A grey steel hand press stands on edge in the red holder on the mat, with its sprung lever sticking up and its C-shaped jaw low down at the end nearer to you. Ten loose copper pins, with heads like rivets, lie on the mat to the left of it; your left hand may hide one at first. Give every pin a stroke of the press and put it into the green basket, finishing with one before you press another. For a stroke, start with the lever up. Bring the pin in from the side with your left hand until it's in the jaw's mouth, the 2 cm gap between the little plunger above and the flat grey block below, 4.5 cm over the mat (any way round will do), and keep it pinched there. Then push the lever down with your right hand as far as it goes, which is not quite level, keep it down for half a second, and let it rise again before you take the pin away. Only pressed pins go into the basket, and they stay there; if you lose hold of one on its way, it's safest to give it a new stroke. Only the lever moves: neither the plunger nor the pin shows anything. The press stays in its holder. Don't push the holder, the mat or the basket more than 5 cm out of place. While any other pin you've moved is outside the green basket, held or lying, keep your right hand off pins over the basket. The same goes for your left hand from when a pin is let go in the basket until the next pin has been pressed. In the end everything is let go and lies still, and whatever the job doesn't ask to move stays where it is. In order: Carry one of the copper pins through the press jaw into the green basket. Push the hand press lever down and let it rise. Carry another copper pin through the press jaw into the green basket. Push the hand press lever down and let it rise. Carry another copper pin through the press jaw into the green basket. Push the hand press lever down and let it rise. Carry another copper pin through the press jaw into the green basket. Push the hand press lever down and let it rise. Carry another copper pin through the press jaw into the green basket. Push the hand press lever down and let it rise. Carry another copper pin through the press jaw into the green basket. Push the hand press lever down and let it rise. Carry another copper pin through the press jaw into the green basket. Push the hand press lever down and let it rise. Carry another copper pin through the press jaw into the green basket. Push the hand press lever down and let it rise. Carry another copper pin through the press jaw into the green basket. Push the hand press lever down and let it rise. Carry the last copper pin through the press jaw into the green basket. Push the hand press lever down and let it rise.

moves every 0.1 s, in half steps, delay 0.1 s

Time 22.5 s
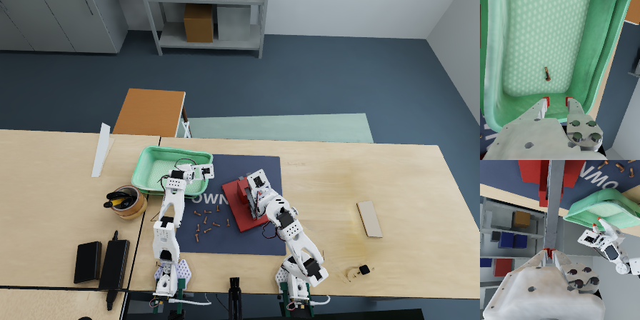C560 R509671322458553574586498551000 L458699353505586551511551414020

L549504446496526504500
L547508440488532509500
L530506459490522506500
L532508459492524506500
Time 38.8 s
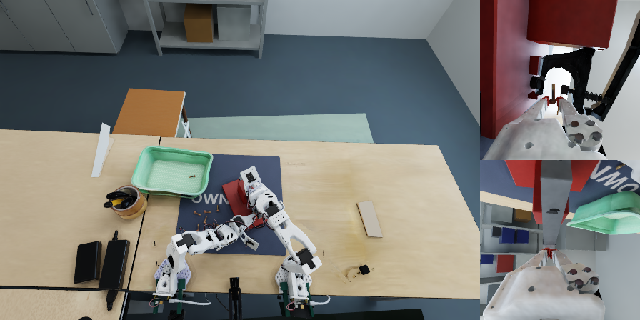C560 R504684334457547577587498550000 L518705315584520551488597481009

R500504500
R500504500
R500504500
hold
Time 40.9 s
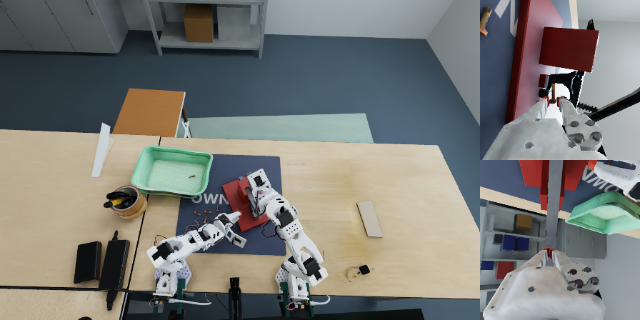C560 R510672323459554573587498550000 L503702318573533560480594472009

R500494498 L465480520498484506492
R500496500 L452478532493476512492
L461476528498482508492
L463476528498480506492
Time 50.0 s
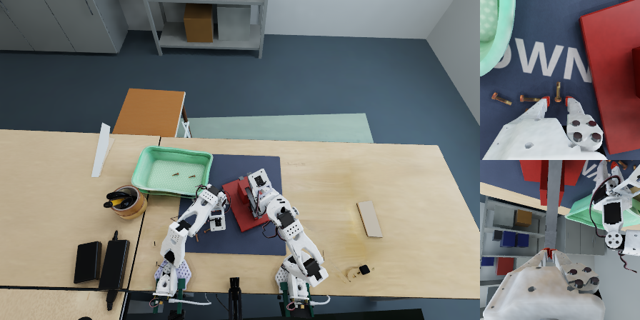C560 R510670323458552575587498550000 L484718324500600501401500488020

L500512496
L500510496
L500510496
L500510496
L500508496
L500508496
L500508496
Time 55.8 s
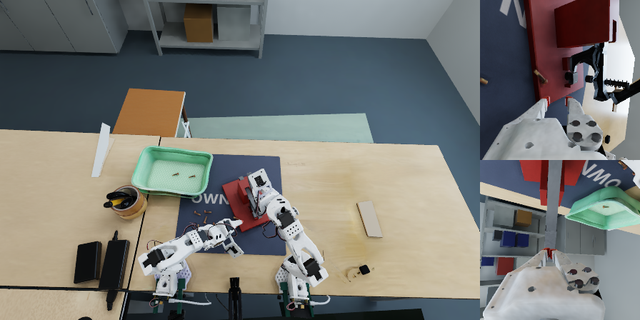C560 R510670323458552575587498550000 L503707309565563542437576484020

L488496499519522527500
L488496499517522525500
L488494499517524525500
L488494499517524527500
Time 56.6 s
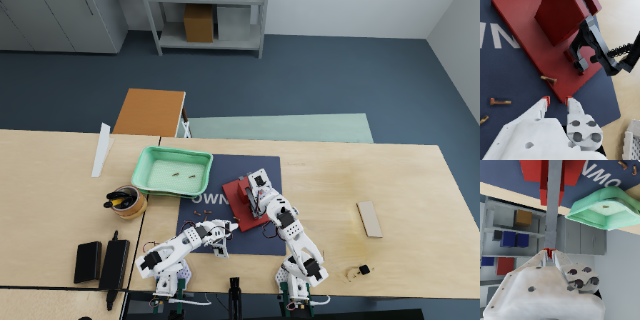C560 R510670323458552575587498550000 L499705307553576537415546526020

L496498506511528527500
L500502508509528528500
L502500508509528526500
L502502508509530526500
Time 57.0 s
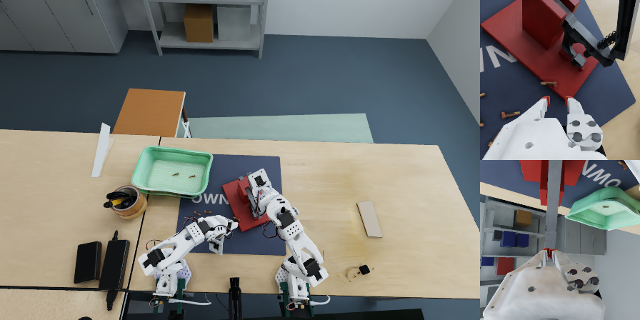C560 R510670323458552575587498550000 L499704308546582534416528547020

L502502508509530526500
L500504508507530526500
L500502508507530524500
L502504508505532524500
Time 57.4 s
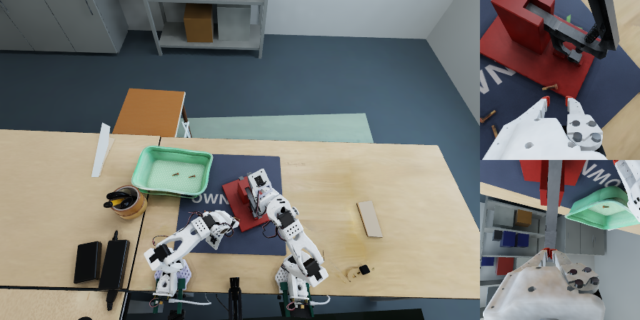C560 R510670323458552575587498550000 L500703309540587530426511566020

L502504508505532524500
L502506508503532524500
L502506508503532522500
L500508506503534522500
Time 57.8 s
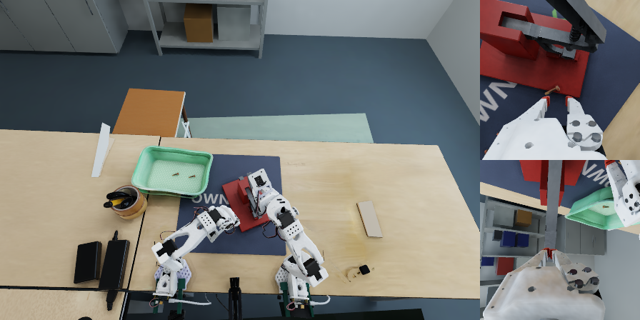C560 R510670323458552575587498550000 L501704310532591525443498582020

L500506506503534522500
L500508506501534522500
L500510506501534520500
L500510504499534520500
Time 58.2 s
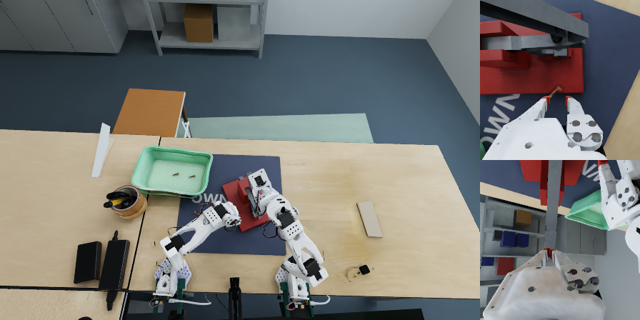C560 R510670323458552575587498550000 L502704311525595520467489594020

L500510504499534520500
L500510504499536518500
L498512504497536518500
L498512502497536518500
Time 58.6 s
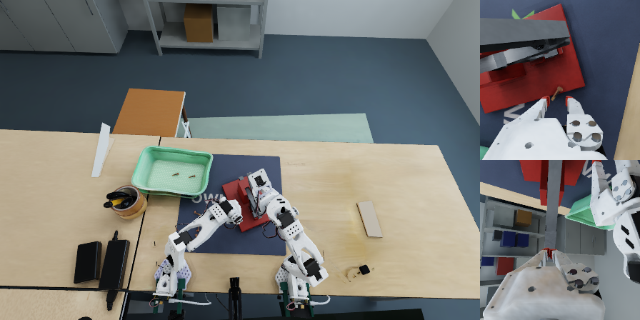C560 R510670323458552575587498550000 L502705312518597515493486599020

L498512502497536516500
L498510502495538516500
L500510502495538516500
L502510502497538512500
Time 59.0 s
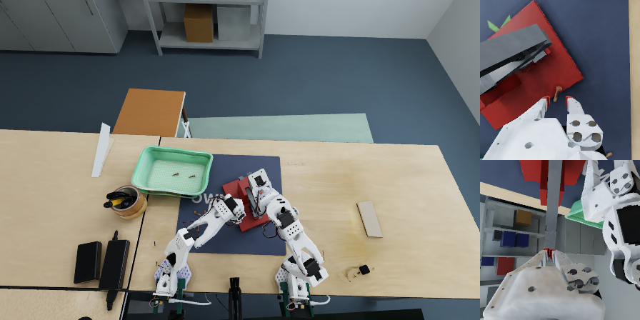C560 R510670323458552575587498550000 L502707312511599509521489597020

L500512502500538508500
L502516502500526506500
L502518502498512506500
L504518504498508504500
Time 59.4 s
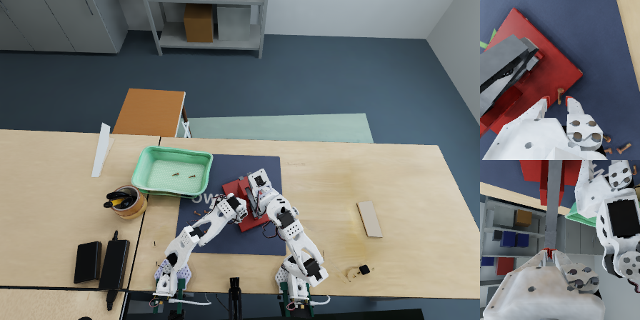C560 R510670323458552575587498550000 L503709312509599508540489591020

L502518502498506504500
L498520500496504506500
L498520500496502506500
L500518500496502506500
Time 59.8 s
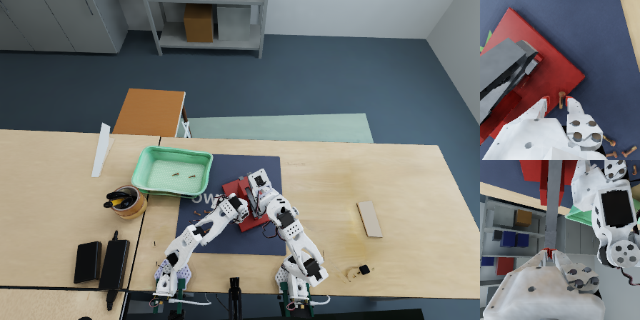C560 R510670323458552575587498550000 L503711313507600507542491590020

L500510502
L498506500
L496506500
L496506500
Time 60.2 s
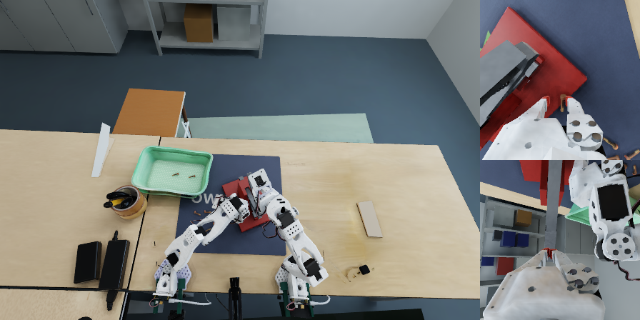C560 R510670323458552575587498550000 L504712313507599507542491590020

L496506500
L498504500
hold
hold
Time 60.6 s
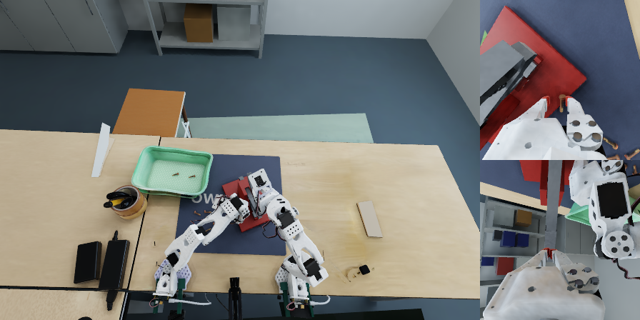C560 R510670323458552575587498550000 L503713313506600506543492590020

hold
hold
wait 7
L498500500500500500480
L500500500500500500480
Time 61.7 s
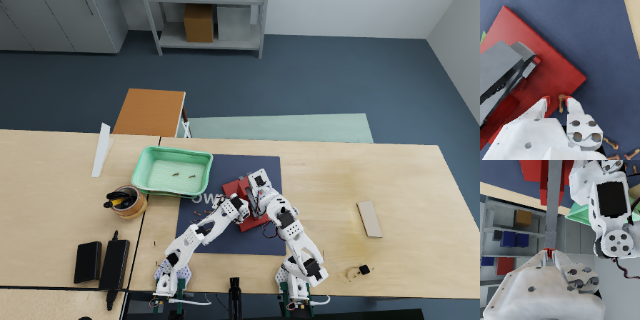C560 R510670323458552575587498550000 L503713313506600506543492590015

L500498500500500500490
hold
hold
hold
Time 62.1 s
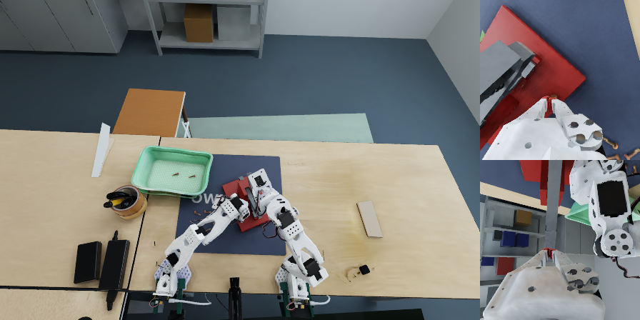C560 R510670323458552575587498550000 L503713313506600505543493590000

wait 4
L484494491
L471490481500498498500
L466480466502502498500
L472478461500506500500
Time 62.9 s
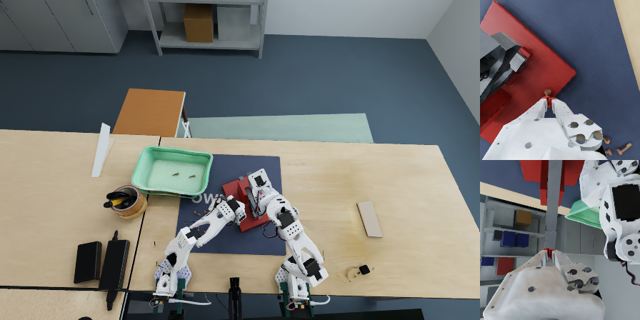C560 R510670323458552575587498550000 L499712310506600506544492590000

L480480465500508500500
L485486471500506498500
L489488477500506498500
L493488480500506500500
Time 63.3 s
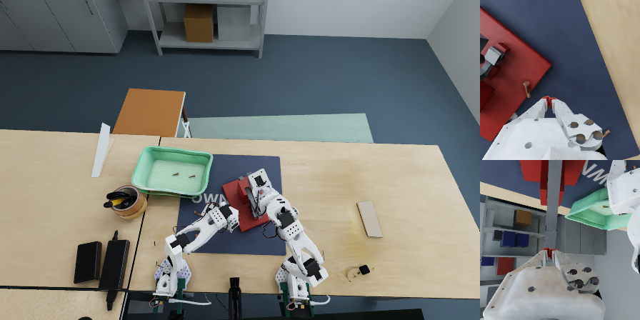C560 R510670323458552575587498550000 L495708304506600505547493588000

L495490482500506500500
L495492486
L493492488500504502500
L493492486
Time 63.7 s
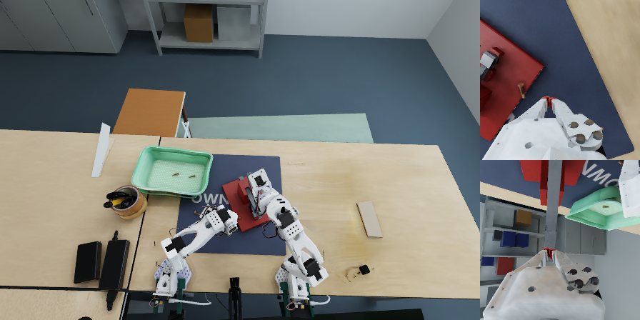C560 R510670323458552575587498550000 L494706301506600505550493586000

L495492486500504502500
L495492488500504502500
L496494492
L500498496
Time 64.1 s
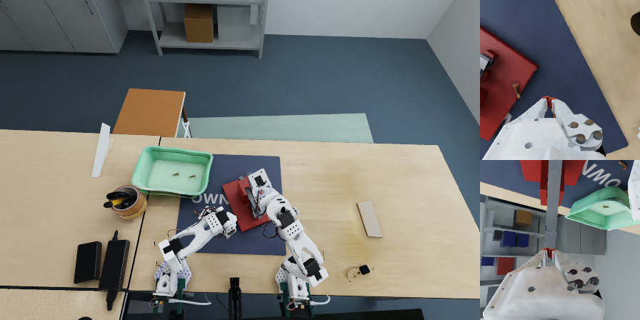C560 R510670323458552575587498550000 L493705299506600504552494585000

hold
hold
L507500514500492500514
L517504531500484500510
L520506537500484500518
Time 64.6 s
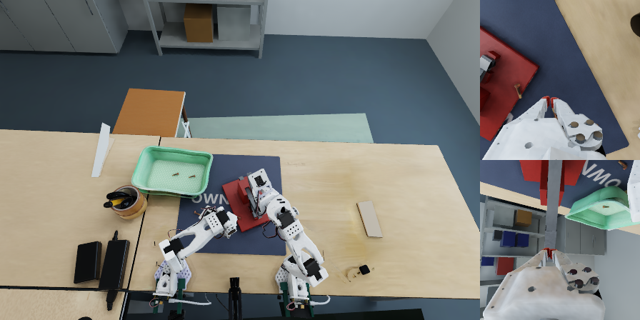C560 R510670323458552575587498550000 L494705299506600504553493585002

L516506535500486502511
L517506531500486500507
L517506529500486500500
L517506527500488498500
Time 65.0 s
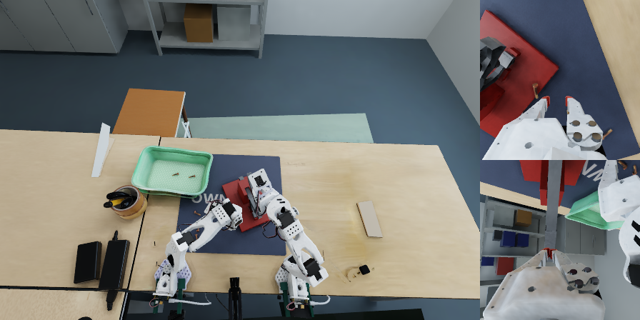C560 R510670323458552575587498550000 L498706306506600505545493589020

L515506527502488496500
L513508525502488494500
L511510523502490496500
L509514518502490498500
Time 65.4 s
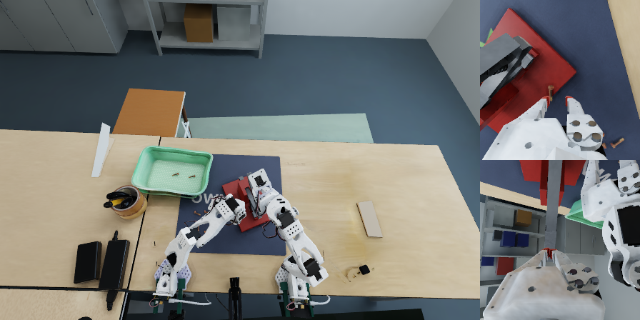C560 R510670323458552575587498550000 L501707311509599508540490591020

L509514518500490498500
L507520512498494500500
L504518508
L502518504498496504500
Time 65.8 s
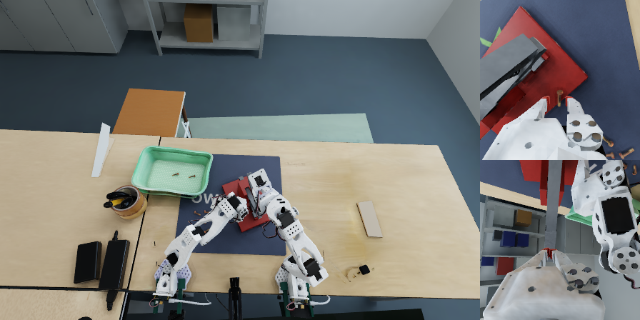C560 R510670323458552575587498550000 L503710314510599508537489592020

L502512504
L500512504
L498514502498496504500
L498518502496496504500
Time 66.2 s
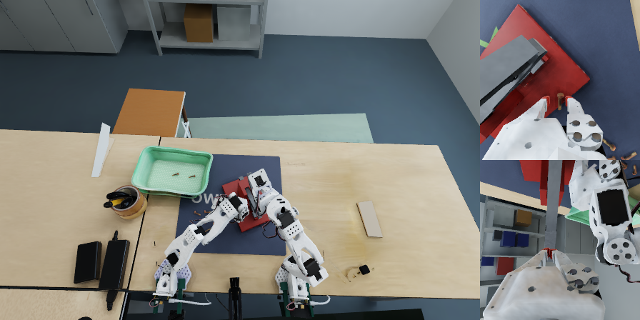C560 R510670323458552575587498550000 L504712314508599508537490593020

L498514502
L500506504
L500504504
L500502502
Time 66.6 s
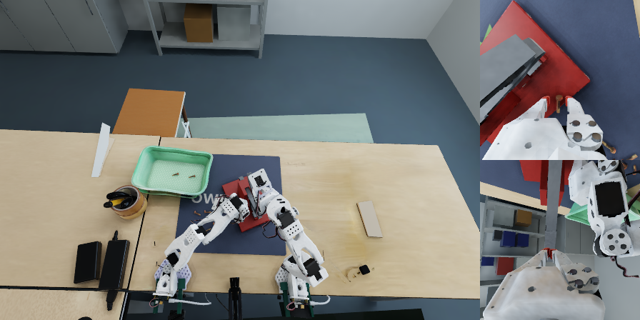C560 R510670323458552575587498550000 L504714314507600506536492593020

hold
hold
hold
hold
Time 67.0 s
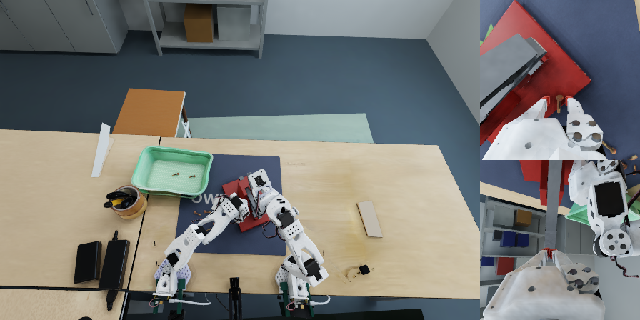C560 R510670323458552575587498550000 L504714314507600507536491593020

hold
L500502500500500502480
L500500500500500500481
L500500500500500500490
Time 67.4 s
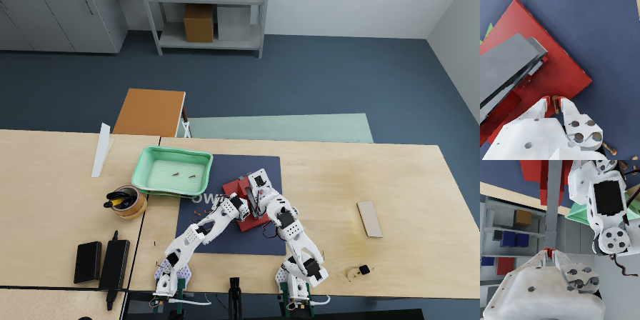C560 R510670323458552575587498550000 L504714314507600507535491593009

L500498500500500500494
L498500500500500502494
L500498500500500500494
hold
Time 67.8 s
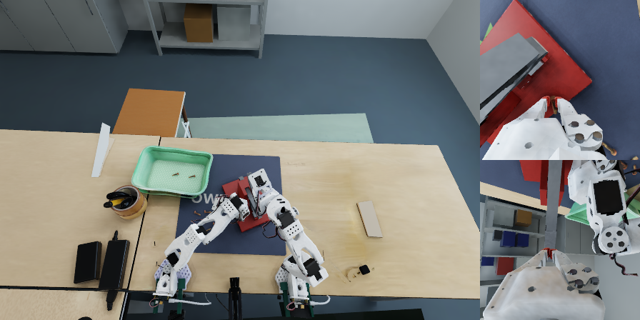C560 R510670323458552575587498550000 L504714314507600506535492593007

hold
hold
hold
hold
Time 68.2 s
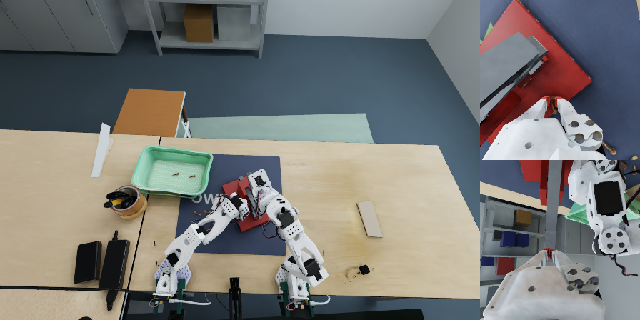C560 R510670323458552575587498550000 L504714314507600506535492593007

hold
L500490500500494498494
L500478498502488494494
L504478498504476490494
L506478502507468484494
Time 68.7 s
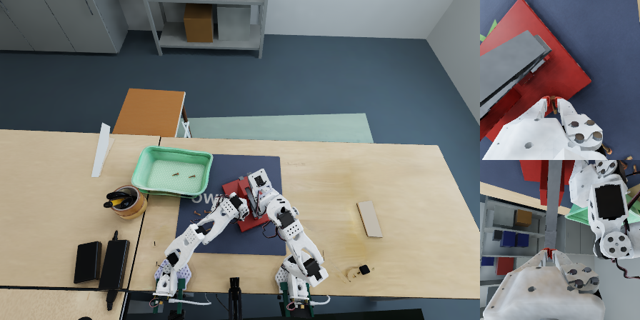C560 R510670323458552575587498550000 L503712314508599507528491596007

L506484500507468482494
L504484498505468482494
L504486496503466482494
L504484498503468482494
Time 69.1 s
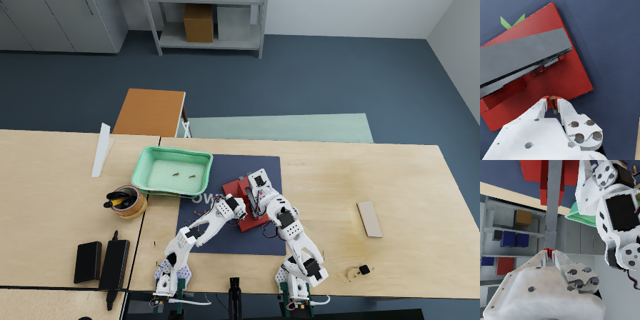C560 R510670323458552575587498550000 L504709314516598513501486599007

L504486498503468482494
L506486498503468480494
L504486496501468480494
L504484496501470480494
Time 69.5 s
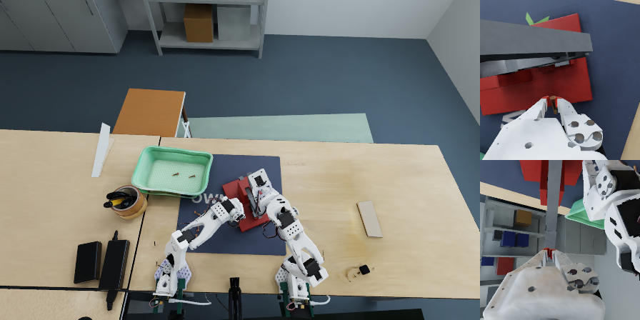C560 R510670323458552575587498550000 L505708315523596519478487597007

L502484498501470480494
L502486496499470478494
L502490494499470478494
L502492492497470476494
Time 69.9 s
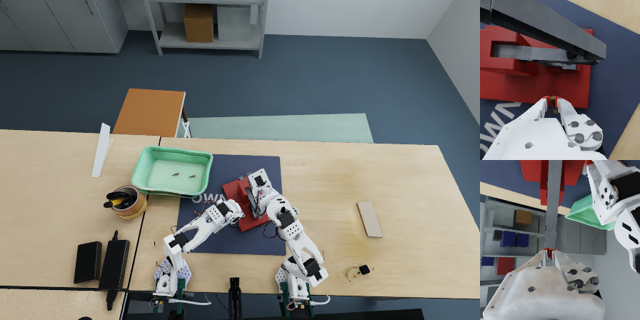C560 R510670323458552575587498550000 L505705315532591525451493587007

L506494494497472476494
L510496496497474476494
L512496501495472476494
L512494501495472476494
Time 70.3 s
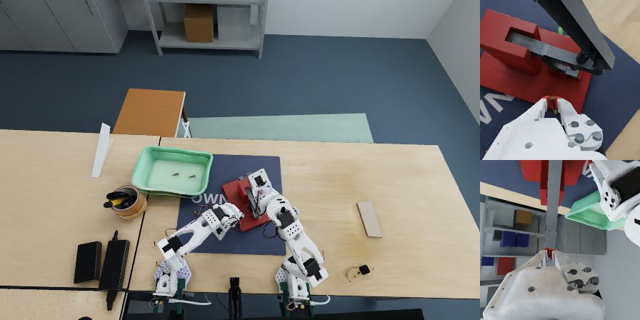C560 R510670323458552575587498550000 L506705315540587531432505573007

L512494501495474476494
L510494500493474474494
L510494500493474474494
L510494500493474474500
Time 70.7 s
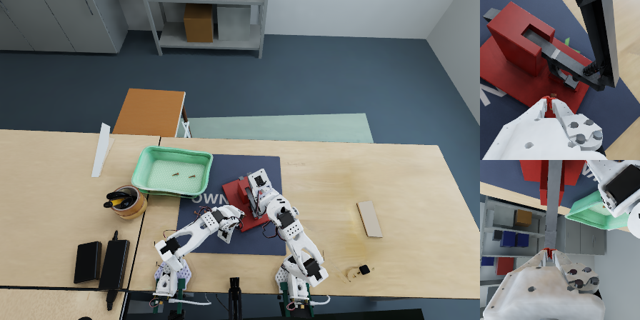C560 R510670323458552575587498550000 L508704316547581536420522556000

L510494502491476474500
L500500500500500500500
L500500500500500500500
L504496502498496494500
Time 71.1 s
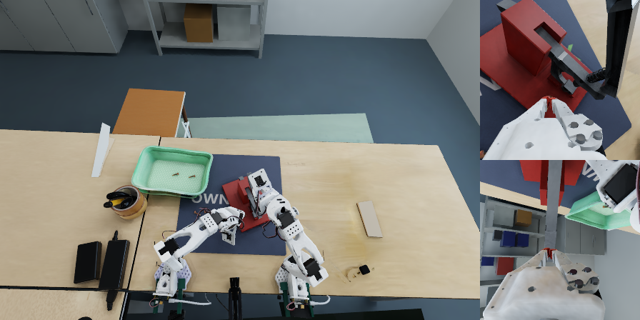C560 R510670323458552575587498550000 L509704316550578538417532545000

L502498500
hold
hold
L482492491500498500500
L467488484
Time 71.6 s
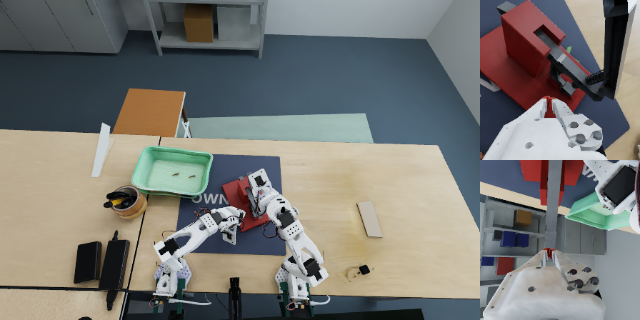C560 R510670323458552575587498550000 L508704316551577538417533545000

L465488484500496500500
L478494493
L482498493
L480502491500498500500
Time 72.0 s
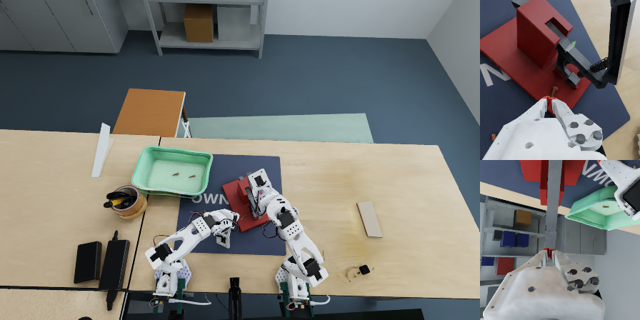C560 R510670323458552575587498550000 L504702314550577539416533544000

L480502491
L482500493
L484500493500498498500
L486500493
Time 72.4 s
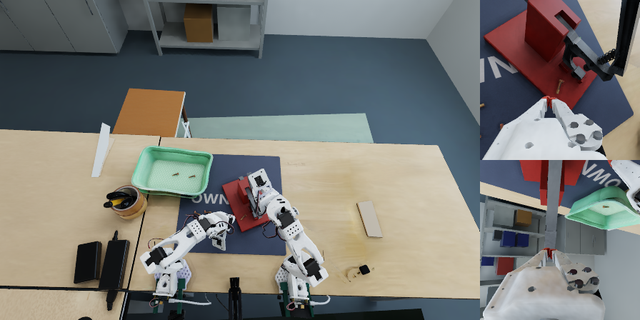C560 R510670323458552575587498550000 L500703312550578539416533542000

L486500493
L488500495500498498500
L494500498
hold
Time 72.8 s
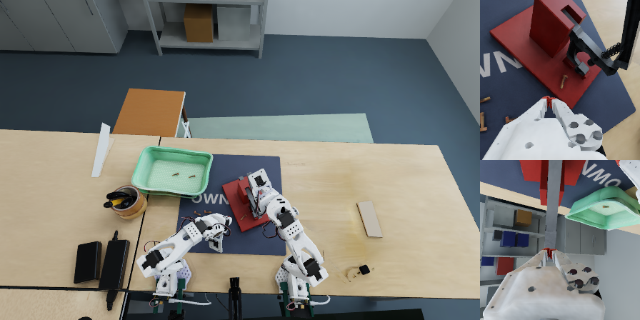C560 R510670323458552575587498550000 L498703311549578540415533542000

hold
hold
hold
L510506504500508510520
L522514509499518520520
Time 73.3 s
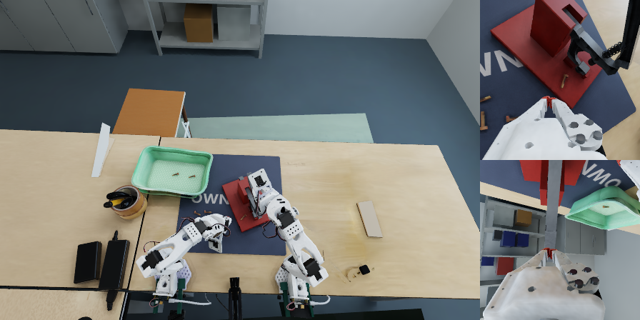C560 R510670323458552575587498550000 L498703311549578539415533541002

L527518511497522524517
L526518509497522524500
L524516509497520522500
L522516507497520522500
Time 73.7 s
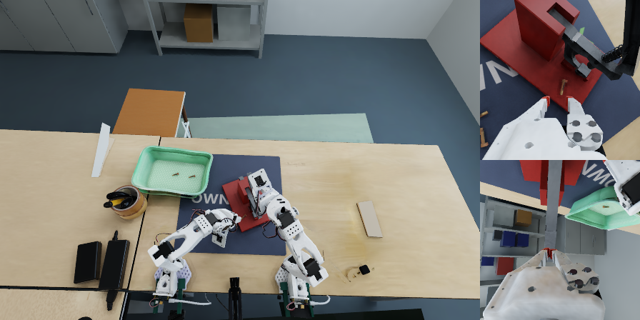C560 R510670323458552575587498550000 L502706314541585533416521550020

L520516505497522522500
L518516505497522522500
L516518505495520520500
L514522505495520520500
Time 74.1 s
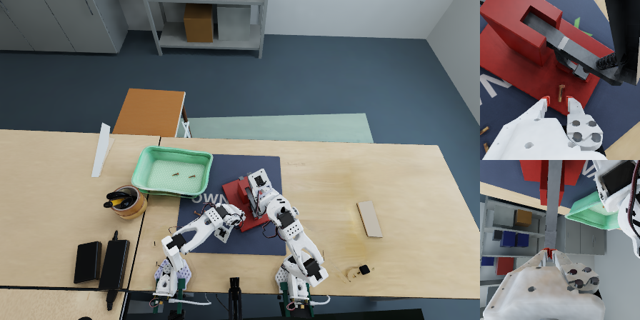C560 R510670323458552575587498550000 L505709316532591526421511560020

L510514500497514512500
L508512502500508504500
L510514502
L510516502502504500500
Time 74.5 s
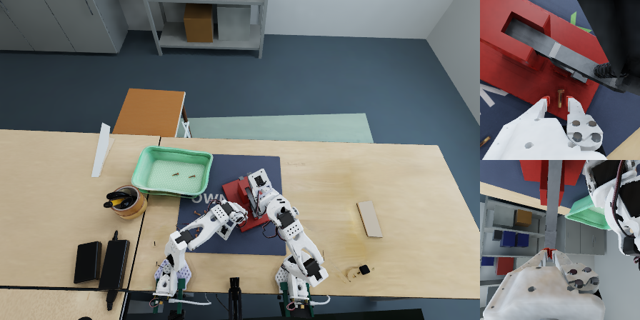C560 R510670323458552575587498550000 L507712317528593522424507565020

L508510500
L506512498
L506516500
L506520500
